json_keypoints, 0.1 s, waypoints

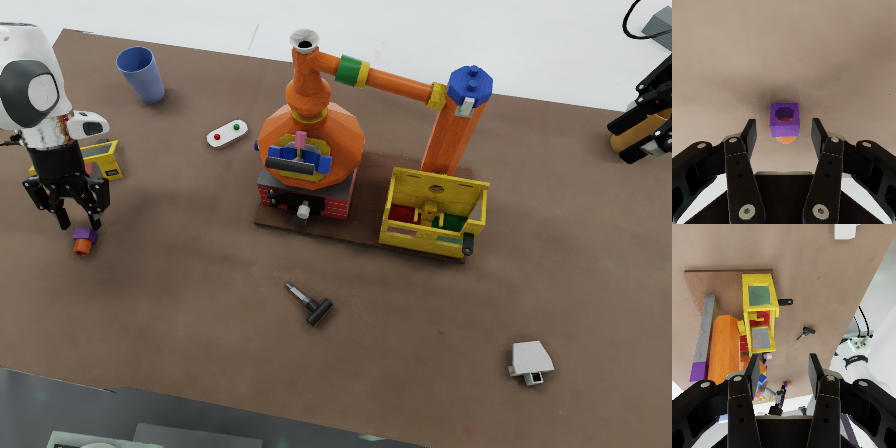R 527 -280 352, -19 50 -85, -98 -6 18, 48. L 415 538 39, -49 -8 -87, 15 -99 0, 56. Camera 140 4 763, 45 8 -89, 19 -98 1
{"right": {"points": [548.8, -340.2, 453.4, 559.9, -278.1, 345.9, 493.3, -282.4, 357.9]}, "left": {"points": [474.7, 547.5, 142.7, 421.0, 500.9, 38.8, 409.7, 576.0, 38.7]}}

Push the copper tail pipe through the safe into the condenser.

{"right": {"points": [549.5, -340.1, 453.6, 560.7, -277.8, 346.2, 493.8, -282.1, 358.2]}, "left": {"points": [465.1, 546.5, 126.5, 411.8, 499.1, 22.7, 399.3, 574.2, 22.8]}}
